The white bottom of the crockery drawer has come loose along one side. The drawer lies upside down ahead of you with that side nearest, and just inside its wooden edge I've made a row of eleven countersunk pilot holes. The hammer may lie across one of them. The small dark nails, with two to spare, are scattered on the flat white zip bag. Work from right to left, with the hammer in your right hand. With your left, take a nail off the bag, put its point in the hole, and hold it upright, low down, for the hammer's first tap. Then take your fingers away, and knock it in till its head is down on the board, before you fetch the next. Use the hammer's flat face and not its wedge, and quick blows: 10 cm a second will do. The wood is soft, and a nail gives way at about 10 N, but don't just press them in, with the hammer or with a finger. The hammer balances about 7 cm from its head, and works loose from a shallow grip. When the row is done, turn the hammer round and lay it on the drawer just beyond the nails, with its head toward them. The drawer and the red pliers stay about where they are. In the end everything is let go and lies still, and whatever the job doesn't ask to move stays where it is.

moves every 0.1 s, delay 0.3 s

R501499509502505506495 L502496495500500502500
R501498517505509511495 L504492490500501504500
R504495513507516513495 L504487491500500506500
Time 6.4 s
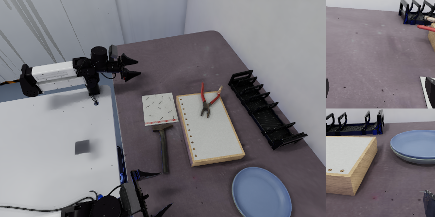C556 R502651275589519541539513409088 L468652412595523522524491403088

R505494508509518514500 L504484492499499507500
R504495507509518514500 L504487492499499509500
R503497509509517515500 L504489492499499509500
R502500511509517516494 L504490491499500509500
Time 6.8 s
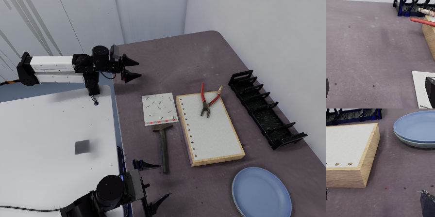C556 R501652282589532534528521406083 L469651408593530519522492403088

R502501512509517516494 L504490491499500509500
R501501512508517515495 L504490490499500509500
R501502513508516516500 L505490490499500509500
R501503513508516516500 L505491490499500510500
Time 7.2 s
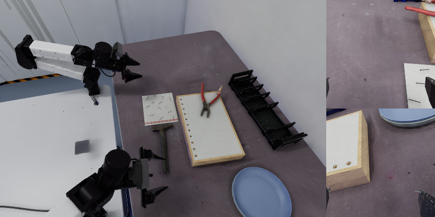C556 R502651288585549519501535406077 L471648403588544517522494403088

R500503514507516516500 L505491489499500510500
R498504516507515516494 L505491488499500509500
R498504516507515517494 L505491488499499509500
R498505516507515517495 L506492488499499509500
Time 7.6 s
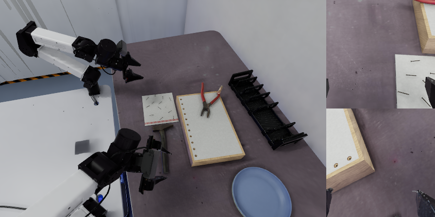C556 R503651294576564509476541412075 L473646398581556515521496402088

R498505516507515517500 L506492488499500510500
R498506515506516517500 L505492488499500510500
R498505515506516517500 L505492487499500509500
R498506514506515517495 L505493487499500509500
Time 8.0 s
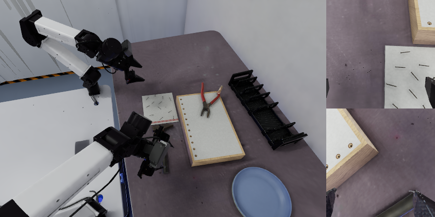C556 R503652301564577504455541421068 L475644394575565514520498402088

R498506515506515517495 L506493487499500510500
R498507515506515517500 L506493486499501510500
R497507515505515517500 L505493485498501510500
R497507514505514517500 L505493485498501510500
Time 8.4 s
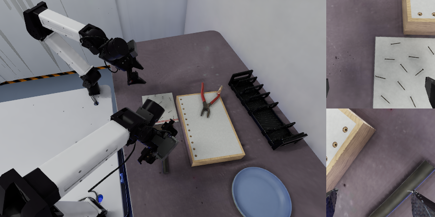C556 R503653308547588502434536435065 L476643389566574513520500402088

R497507514505514517500 L505493485498501510500
R497507513505515518500 L505494485499501511500
R496507514505515518500 L505494485499501511500
R496508513505515518500 L505494485499501510500
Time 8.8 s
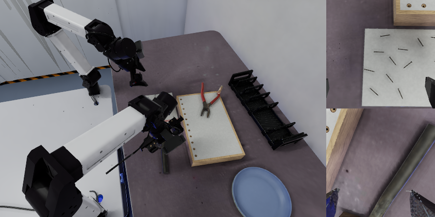C556 R503654316526597505415525453063 L479641382554584510518501402088

R496508513505514518500 L504493485498501510500
R497508512504514518500 L504493485498501510500
R496507510504513517500 L504494487499501509500
R496506505502510512500 L502496491500500506500
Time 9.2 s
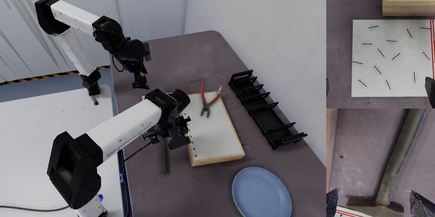C556 R503656323506599512405509471063 L481639376542590509516502401088

R496506504500507509500 L501496494500500504500
R497507505500505507500 L502495495
R498507505500505507500 L503495495
R499506505500505506500 L503496494
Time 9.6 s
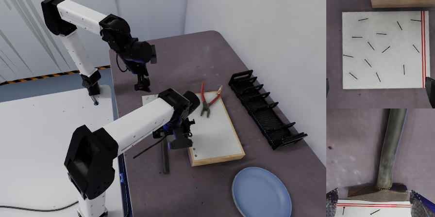C556 R503657327493598518402496483063 L482638373534594508515503401088

R499507504499505506500 L503496495499500502500
R498507504499505506500 L503496495
R498506502499504505500 L502497497
R498504500498502503500 L501497499
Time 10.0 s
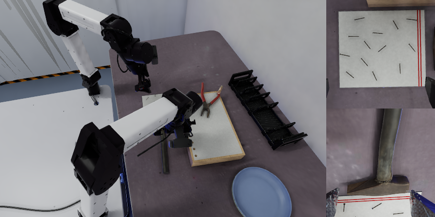C556 R503659330488597521401490487063 L483637371533594507515502401088

R499504499498501502500 L501497499
R498504498498501502500 L501497499
R498504497498501502500 L501498499
R498504497497501502500 L501498499
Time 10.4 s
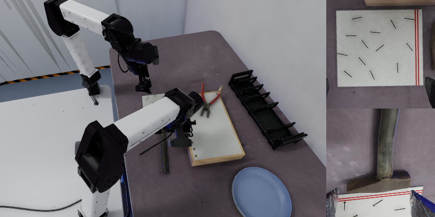C556 R503659331486596522401488490063 L483637370532594507515502401088

R498504497498501502500
R499502498
hold
hold
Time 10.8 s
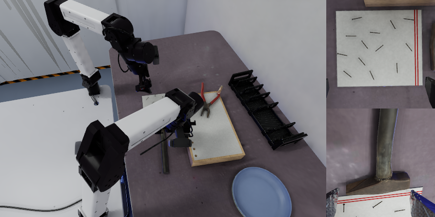C556 R503660331485596521401486490063 L484636370532594507515502401088

hold
R498505499496499501493 L505509501498494502482
R497510499494499501493 L510519502496488504482
R496512499492498501490 L511520503493484505479
R496511499492498501493 L509518503492482505487
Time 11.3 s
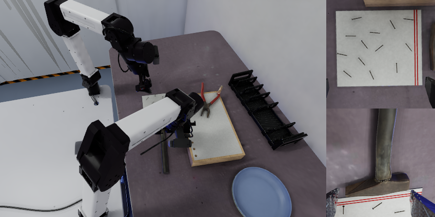C556 R503661330484597520402485491060 L484637370531595507517502401080

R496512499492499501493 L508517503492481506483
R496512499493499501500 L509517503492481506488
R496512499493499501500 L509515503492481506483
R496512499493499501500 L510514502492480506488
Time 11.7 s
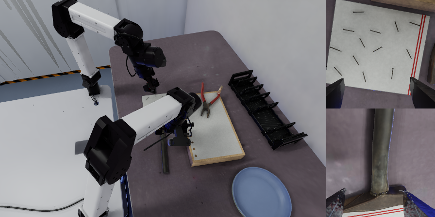C556 R501666330481598510402482491049 L488644371522597504538495408054

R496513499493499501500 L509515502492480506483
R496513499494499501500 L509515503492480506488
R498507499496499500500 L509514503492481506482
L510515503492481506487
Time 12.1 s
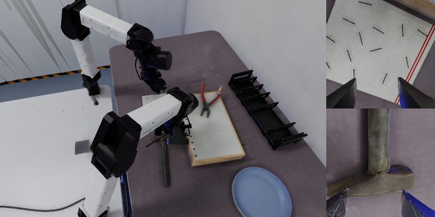C556 R499671329479598501403479491048 L491650372513599499560491421032

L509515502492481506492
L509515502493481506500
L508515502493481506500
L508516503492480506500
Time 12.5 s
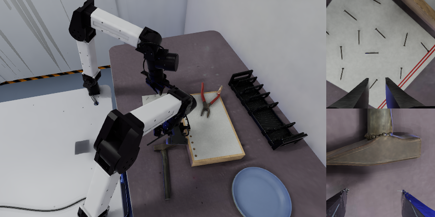C556 R499673329479598498403479491048 L494655372507599492577490437014

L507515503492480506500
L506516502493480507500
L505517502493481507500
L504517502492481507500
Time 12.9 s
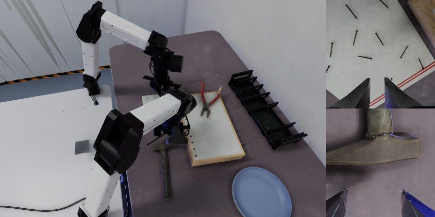C556 R499673329479598498403479491048 L498661373503599484590490458013

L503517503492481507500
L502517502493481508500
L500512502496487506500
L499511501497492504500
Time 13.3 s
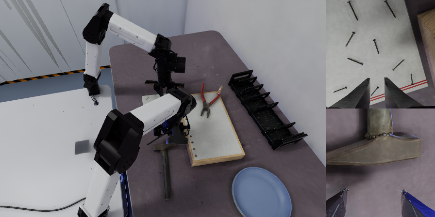C556 R499673329479598497403479491048 L501667374501596473599495485013

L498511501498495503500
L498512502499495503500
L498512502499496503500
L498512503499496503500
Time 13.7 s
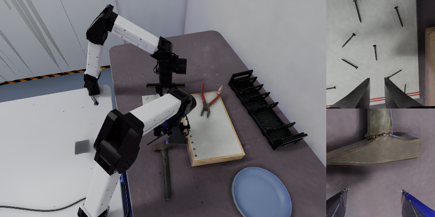C556 R499673329479598497403479491048 L501670374500595469600499497013

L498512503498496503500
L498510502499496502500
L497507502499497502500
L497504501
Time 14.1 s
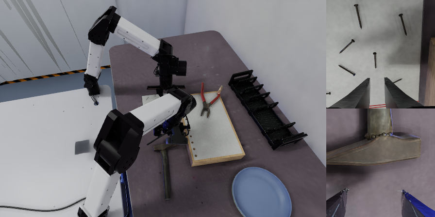C556 R499673329479598497403479491048 L502674374500594466600501503013

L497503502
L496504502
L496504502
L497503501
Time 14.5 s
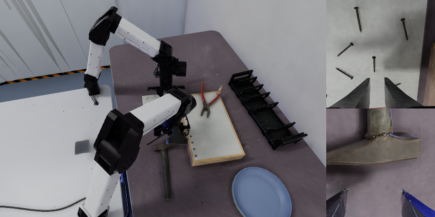C556 R499673329479598497403479491048 L502674374501594465600501505013

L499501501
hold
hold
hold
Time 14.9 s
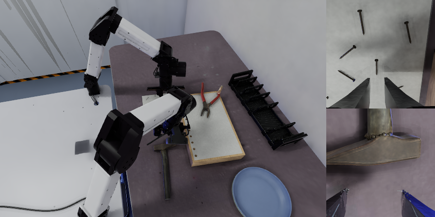C556 R499673329479598497403479491048 L501675374500594466600502506013

hold
R501493490
R502487480
R504488471
R504493468
R502498480
R502500484
R501503483
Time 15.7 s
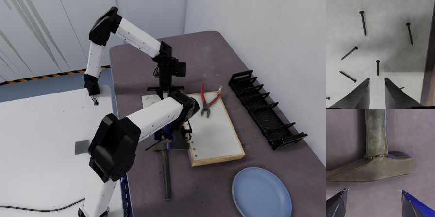C556 R500669320479598497403478492048 L501675374499594466600503506013

R503503481
R503501488
R502502492
R501504492
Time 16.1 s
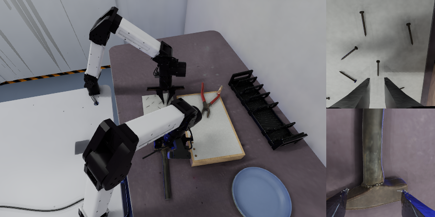C556 R500670314478598497403478492048 L501675374499594466600503506013

R501505492
R501504493
R501504494
R502504493
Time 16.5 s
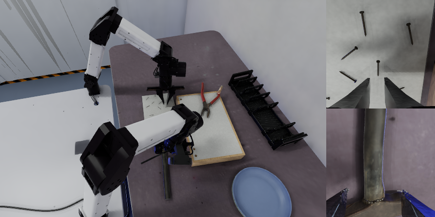C556 R500671310478598497403478492048 L501675374499594466600503506013

R502504493
R501502495
R501500498
hold
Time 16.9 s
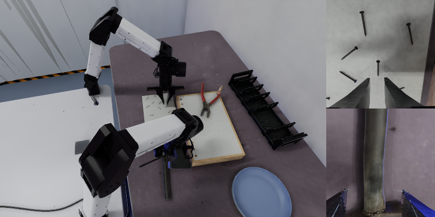C556 R500673308478598497403478492048 L501675374499594466600503506013

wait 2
R500507497
R498516494
R498517496 L501506500500501500500
R499514499 L502512500
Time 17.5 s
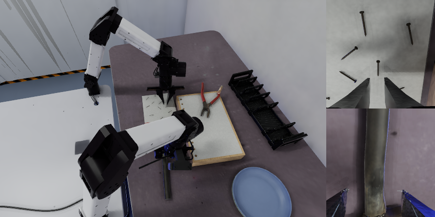C556 R500674307479598497403479491048 L501675374499594466600503506013

R498513499 L501514501
R497514498 L498513501
R498510499 L497509501
R498509499 L498505500
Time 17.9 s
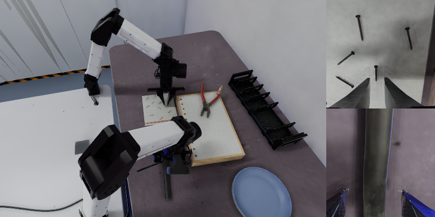C556 R499679306479598498403479491047 L502678374499594466600503505013

R497509498499500501460 L498505500501502500488
R497509498499500501460 L498505500501502500488
R493507498499500503469 L497505500
R495506499499500503480 L497505501
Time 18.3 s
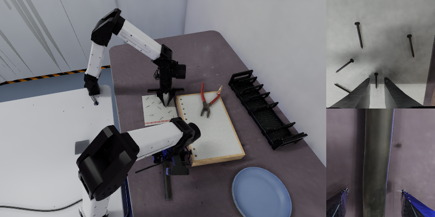C556 R500680306483598499402482491032 L502679375500594465600502505003

R495506498499500503480 L498505501
R495506498499500503480 L498505501
R499488499 L500492496503504498500
R502470499499500502490 L504479492505507494500
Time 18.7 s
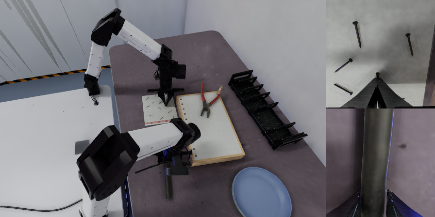C556 R500680306482598499402482491021 L502679374500593465600502505000

R506463496501500493490 L504478490506512490500
R510465495503500485490 L505482491506514486500
R513472494503500481490 L505490491507515485500
R514478496503500479490 L505491490507515485500
R516478497504500478490 L506491489507515485500
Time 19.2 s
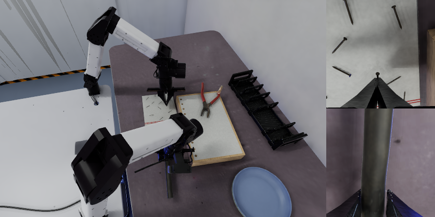C556 R502670304489599500401489491021 L503673371506595470599491492000

R519478497504501477490 L507491489507516485500
R521478497504501476490 L507492488507516484500
R522477497504501475490 L508491487507516484500
R525476497505501475490 L509491485507515484500
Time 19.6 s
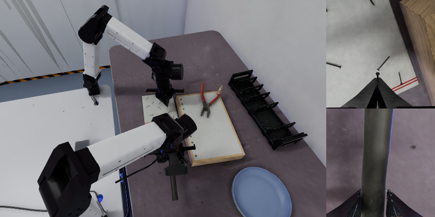C556 R506663302511599503401511490021 L503670367516596475594478475000

R527476497505500474490 L509491485507515484500
R527476497505500474490 L509491484507515484500
R528475496505500473490 L510490484507516484500
R529474496505501472490 L510491483506516483500
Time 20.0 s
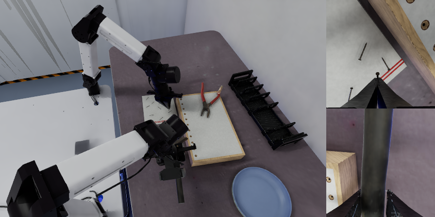C556 R511657300537593507407537492021 L505668362529593479582465455000

R530473497505501472490 L509491482506516483500
R530473498506501472490 L510490481507515483500
R530472497506501471490 L511490481507515483500
R529472497506501470490 L511491481507515483500
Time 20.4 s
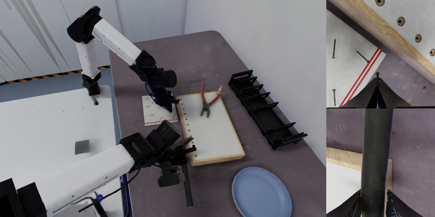C556 R518653297562578511423563494021 L507666355542588479561455435000

R528471497506501470490 L511491480506516483500
R526470498507501470490 L511490479506516483500
R525469498507501469490 L510491479506516483500
R526471498507501469490 L510492479507516483500
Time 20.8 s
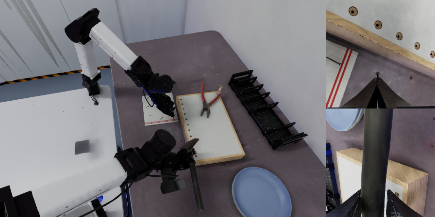C556 R524651295579560513440580496021 L509664349552582477542452423000

R526473497508501469490 L510492479507515483500
R518472499507501477490 L510491479506515483500
R510469503506500485490 L510491479506516483500
R506472504505499489490 L510492479506516483500
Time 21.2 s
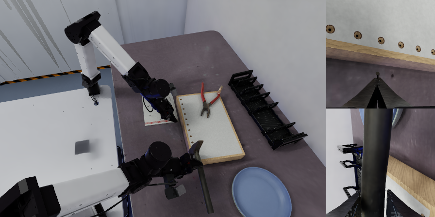C556 R532651292593534515466594499021 L512663340563572471513454412000

R505477503504500491490 L509492478506516483500
R505477503504500492490 L508492478506517483500
R505479503504500492490 L508492478506517483500
R504482503503500493490 L507492478505517483500
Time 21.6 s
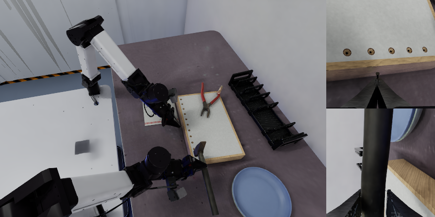C556 R534649292595527515472596501021 L515662334569563465489462408000

R503486502502500495490 L507493478505517484500
R502493501 L506493479505517484500
R501497500 L506492479505517483500
R500499500 L507490479505517482500
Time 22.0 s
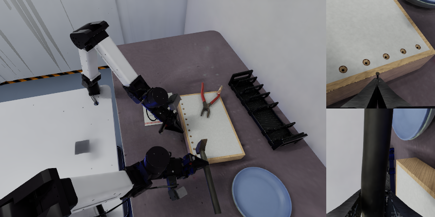C556 R535645292596521516478598504021 L518662327572554456465473410000

L507490480505516483500
L505490486503512488500
L505491489501509491500
L505492489500507492500
